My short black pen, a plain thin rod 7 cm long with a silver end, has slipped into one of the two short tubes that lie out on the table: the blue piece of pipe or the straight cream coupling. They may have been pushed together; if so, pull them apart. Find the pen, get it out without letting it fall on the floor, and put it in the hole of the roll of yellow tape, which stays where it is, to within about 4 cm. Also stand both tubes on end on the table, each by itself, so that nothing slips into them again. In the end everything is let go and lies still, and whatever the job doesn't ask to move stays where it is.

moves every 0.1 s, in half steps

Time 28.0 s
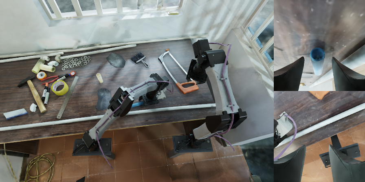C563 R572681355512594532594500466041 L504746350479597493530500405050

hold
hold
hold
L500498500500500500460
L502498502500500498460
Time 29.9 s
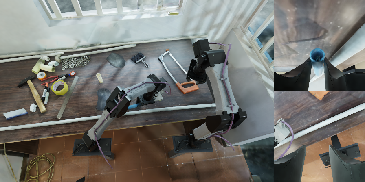C563 R572681355512594532594500466041 L498741345476597491530499405021

L434430498508496497490
L423442515508494499490
L418456529508494501490
L412462534508494501490
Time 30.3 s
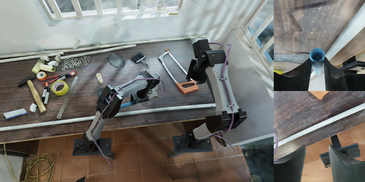C563 R572681355512594532594500466041 L488734347478597493535501406021

L413462536510496501490
L409458536510498503490
L434464526508500503490
L432468526508500503490
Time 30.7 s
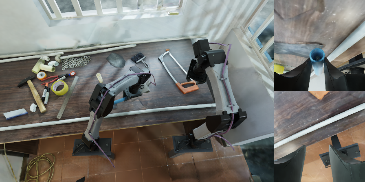C563 R572681355512594532594500466041 L477730352477597495539504408021

L426468527508500503490
L410464532508498503490
L430468525508500501490
L430472525508500503490
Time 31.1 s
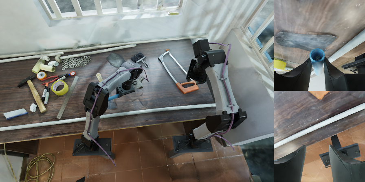C563 R572681355512594532594500466041 L467727357477597496542506409021

L424476525508500503490
L410476530508498505490
L426476521508498505490
L428476521508500505490
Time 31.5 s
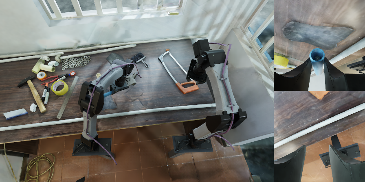C563 R572681355512594532594500466041 L457726362476597498545509411021

L424478523508500505490
L410478528508498505490
L429480519508498505490
L429480517508500505490
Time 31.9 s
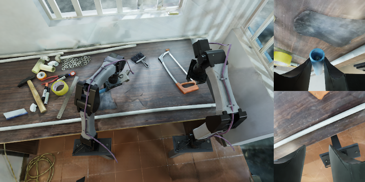C563 R572681355512594532594500466041 L446725367475597500548512413021

L424480521506500504490
L410478526508498505490
L429478519508498505490
L432476524508500505490
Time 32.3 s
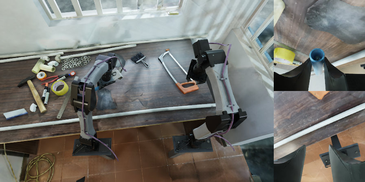C563 R572681355512594532594500466041 L435725371474597500551513415021

L428474527508500505490
L413472536510498505490
L432474532510498507490
L434480532508500507490
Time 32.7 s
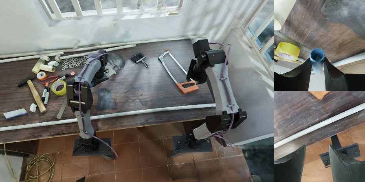C563 R572681355512594532594500466041 L425722375473596502553517417021

L430488533508500507490
L415490540508496507490
L432492528504498506490
L432496528504498506490
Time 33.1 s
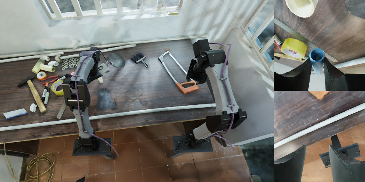C563 R572681355512594532594500466041 L415721380472596504556520420021

L430498533504500506490
L413500538506496506490
L432500528504498506490
L432502526502498506490
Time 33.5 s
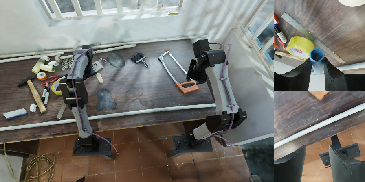C563 R572681355512594532594500466041 L404722385470595506558523422021

L430502531504498506490
L415504536503496508490
L430504523502498506490
L437502520502498506490
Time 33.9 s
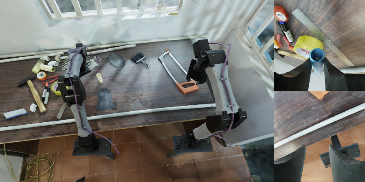C563 R572681355512594532594500466041 L394724390469595506560525424021

L444500522504500506490
L442498522504498506490
L445500516502498506490
L453500513502498506490
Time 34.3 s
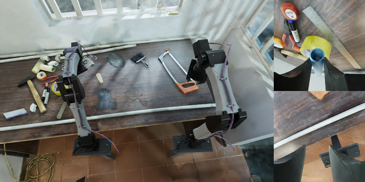C563 R572681355512594532594500466041 L388725393467594508561527426021

L463498510
L467498508
L470498506
L468498502500498504490
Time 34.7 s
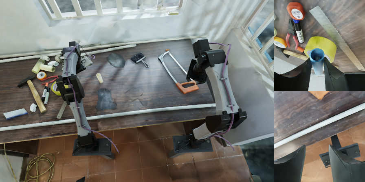C563 R572681355512594532594500466041 L384725396466594509561529427021

L468500500
L468500500
L472498500
L478498499
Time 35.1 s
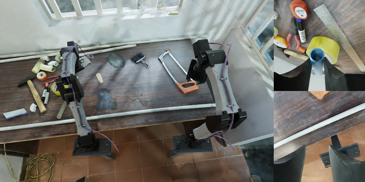C563 R572681355512594532594500466041 L382726396466594509562530427021

L484496497
L486496495
L486496495
L486498495
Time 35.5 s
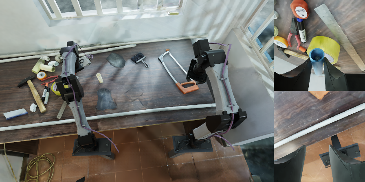C563 R572681355512594532594500466041 L381725396466594509562530427021

L486498495
L490498497
L496500498
hold
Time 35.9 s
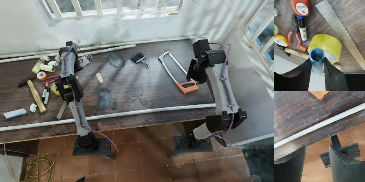C563 R572681355512594532594500466041 L380725396465593508562530427021

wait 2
L500508500504502494490
L498516500509504489490
L499522490516508477490
L503510482524512468490
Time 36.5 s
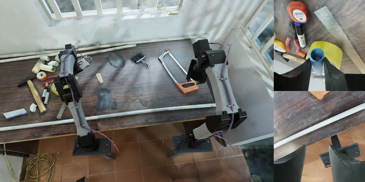C563 R572681355512594532594500466041 L377732396469594511562529427021

L507480482533516460490
L515460485537520458490
L521458487539522457490
L525466486539524455490
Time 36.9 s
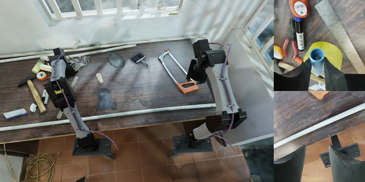C563 R572681355512594532594500466041 L375730392486595528564530429021

L525470486537526452490
L523470486539526453490
L523466488541526455490
L523462488541526455490
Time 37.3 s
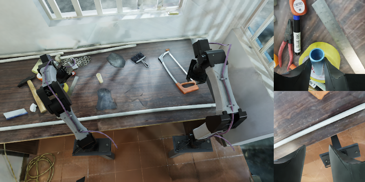C563 R572681355512594532594500466041 L372729388508590542565527429021

L530456496537524462490
L534454502532522470490
L548440507528518476490
L552430507524516478490
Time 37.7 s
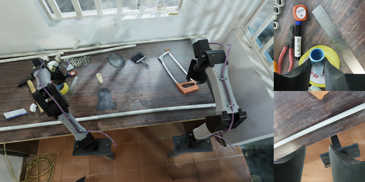C563 R572681355512594532594500466041 L374726387523583550564526428021

L546414507524514478490
L535400510526512478490
L517378513530510476490
L509368511530512472490
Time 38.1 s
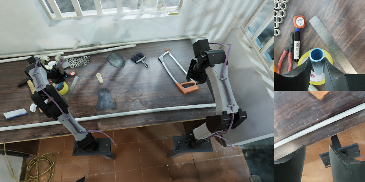C563 R572681355512594532594500466041 L377718386533579552564521427021

L507382515530512474490
L507414518528512478490
L513458517519510481490
L515478515513508485490
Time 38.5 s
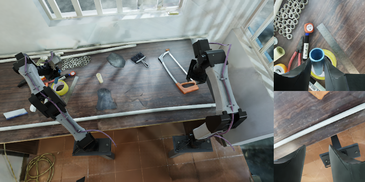C563 R572681355512594532594500466041 L376704386541571557564522427021

L515484513511506489490
L515484511511504491490
L513482511511504493490
L513484509509504493490
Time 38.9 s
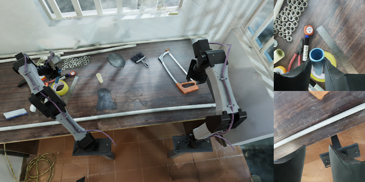C563 R572681355512594532594500466041 L376704387543570558564522426021

L511484509508502495490
L508488507506502496490
L506494502
L502496502
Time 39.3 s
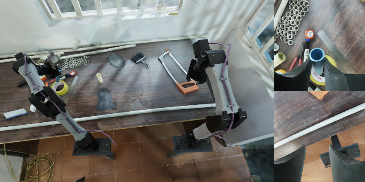C563 R572681355512594532594500466041 L378702388545566559564522426021

L500498500
hold
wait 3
L506500496500498496490
L512502495501496492490
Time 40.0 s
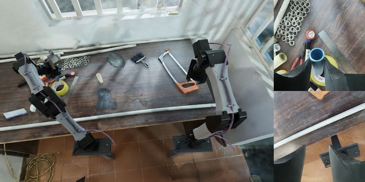C563 R572681355512594532594500466041 L377702388545566560563524426021

L529508490503490482490
L543506485506486472490
L558500478507482462490
L564496476509480458490
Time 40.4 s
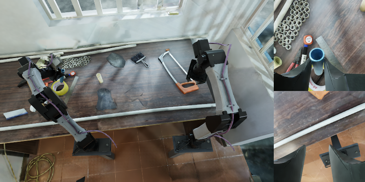C563 R572681355512594532594500466041 L381705388547559566568523430021

L568506474509478455490
L570516473507478450490
L572532471506478446490
L574546471504478444490
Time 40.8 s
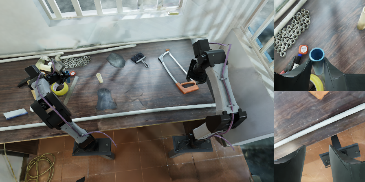C563 R572681355512594532594500466041 L389708387546540579579522443021

L574552469500478444490
L570550467494482445490
L562544470491484449490
L552540477491488459490
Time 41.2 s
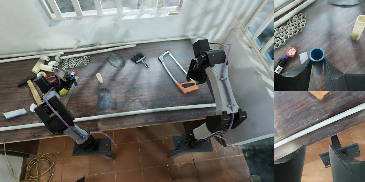C563 R572681355512594532594500466041 L395715385544526586587513452021

L543536483488492465490
L535532486490496473490
L527528490491496479490
L527532492491498483490
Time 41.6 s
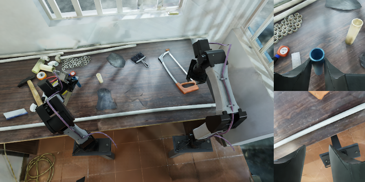C563 R572681355512594532594500466041 L398717384543521588589505455021

L523532491489498485490
L520536493489500487490
L516540495491500489490
L516540495491500491490
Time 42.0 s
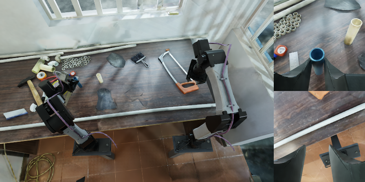C563 R572681355512594532594500466041 L398719383543521588589504455021

L516536493491500491490
L516528495491500491490
L516526495491500491490
L516526495491500491490
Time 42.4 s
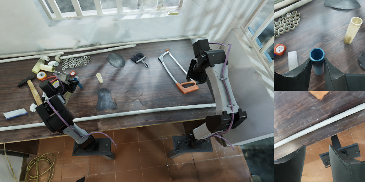C563 R572681355512594532594500466041 L399720383543521588589503455021

L516526495491500491490
L510522497492500493490
L504514498
L500506498
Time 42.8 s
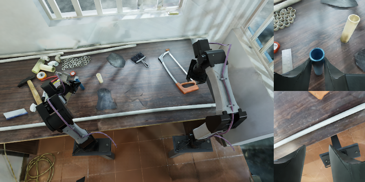C563 R572681355512594532594500466041 L401722383545522587589498455021

hold
hold
hold
L500502500500498500527
L500500500500498500527
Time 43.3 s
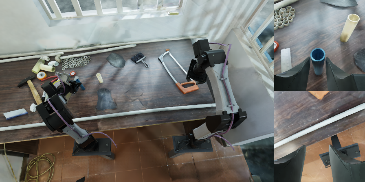C563 R572681355512594532594500466041 L401723382545522587589498455028

L498500502500498502520
L498496504
L498496502
L498496502
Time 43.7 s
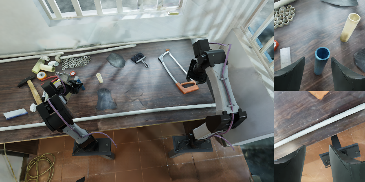C563 R572681355512594532594500466041 L401723382544523587590497455048

L498496502
L498496502
L496490496
L495482492
L487466481
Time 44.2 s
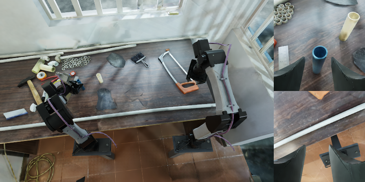C563 R572681355512594532594500466041 L402724381544525586590494456048

L482446475506502504500
L474418472512502507500
L472398476515504509500
L473376484517504511500
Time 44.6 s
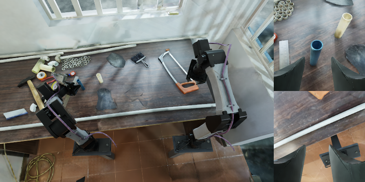C563 R572681355512594532594500466041 L400717376543527586590490458048

L475364488517506511500
L480360495517506511500
L482360497517506513500
L488384499515504511500
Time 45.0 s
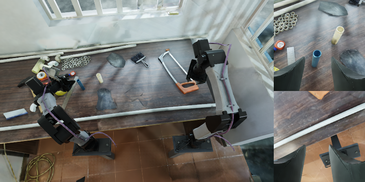C563 R572681355512594532594500466041 L398699374544526586590492457048

L488406501515504511500
L492438499514504507500
L492458499512504507500
L494466498510502505500
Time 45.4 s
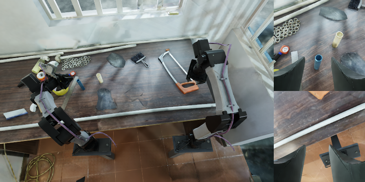C563 R572681355512594532594500466041 L397694375544525586590494456048

L494466500510502505500
L494466500510502505500
L492466499510502505500
L494472498508502505500
L498480498506502502500
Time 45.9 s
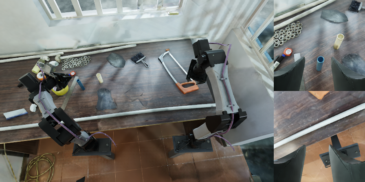C563 R572681355512594532594500466041 L396690375544523587590497456048

L500492498
hold
hold
hold
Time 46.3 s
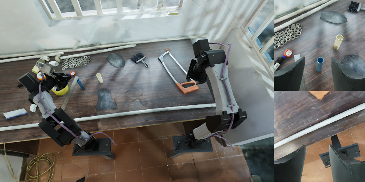C563 R572681355512594532594500466041 L396689374545522587589498455048

hold
hold
hold
hold
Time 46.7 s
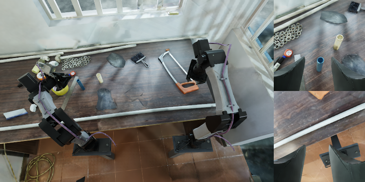C563 R572681355512594532594500466041 L396689374545522587589498455048

hold
hold
hold
hold
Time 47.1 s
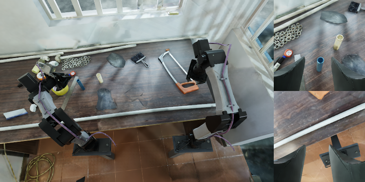C563 R572681355512594532594500466041 L396689374545522587589498455048

hold
hold
hold
hold
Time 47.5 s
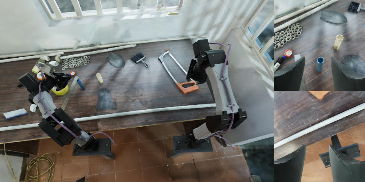C563 R572681355512594532594500466041 L396689374545522587589498455048

done
